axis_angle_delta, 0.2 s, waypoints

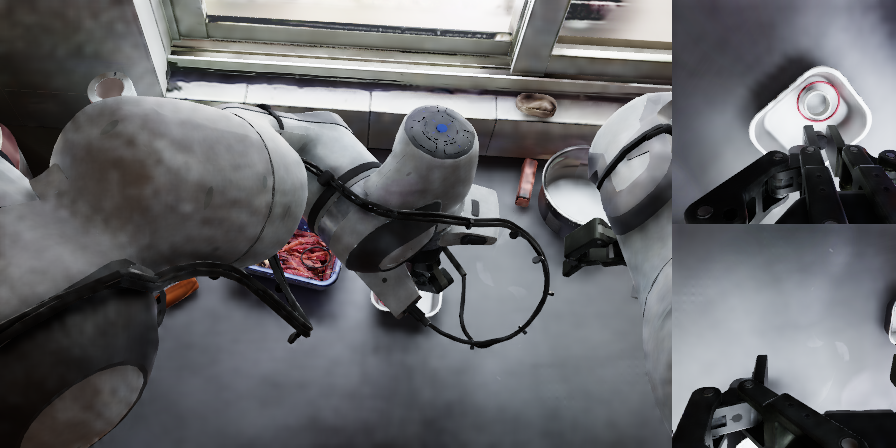R 387 -321 177, 2 24 -97, 10 97 24, 88. L 424 -95 73, 1 1 -100, 72 69 1, 12. Camera 3 -32 966, 48 4 -87, 8 -100 0

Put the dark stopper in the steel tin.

right position: -0.1 -2.2 1.9; rotation: -0.99 0.04 0.14 4.5; gripper: 8.8
left position: 0.4 -1.5 -1.4; rotation: -0.46 0.88 -0.07 0.7; gripper: 0.0
